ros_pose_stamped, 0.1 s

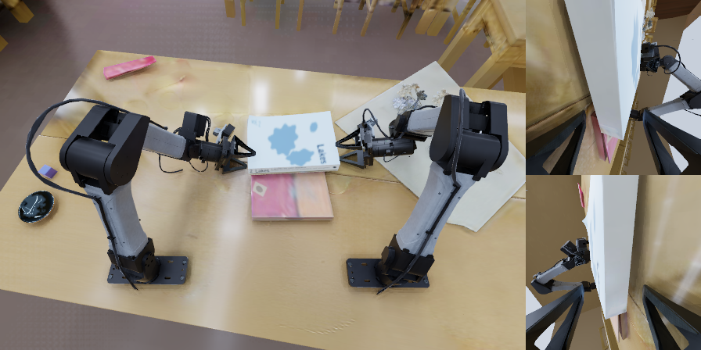R 355 -232 49, 11 93 -36, -7 -35 -93, 79. L 323 65 48, 1 -92 -38, 2 -38 92, 79. Camera -79 3 730, 46 1 -89, 1 -100 -1
right_pose: {position: {x: 0.3552, y: -0.2324, z: 0.0485}, orientation: {x: -0.823, y: 0.058, z: -0.025, w: 0.565}}
right_gripper: {position: 0.0792}
left_pose: {position: {x: 0.3229, y: 0.0646, z: 0.0482}, orientation: {x: 0.831, y: 0.012, z: -0.001, w: 0.556}}
left_gripper: {position: 0.0788}

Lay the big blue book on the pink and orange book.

right_pose: {position: {x: 0.3535, y: -0.2302, z: 0.0475}, orientation: {x: -0.828, y: 0.053, z: -0.027, w: 0.558}}
right_gripper: {position: 0.0799}
left_pose: {position: {x: 0.3230, y: 0.0646, z: 0.0482}, orientation: {x: 0.831, y: 0.013, z: 0.000, w: 0.556}}
left_gripper: {position: 0.0797}
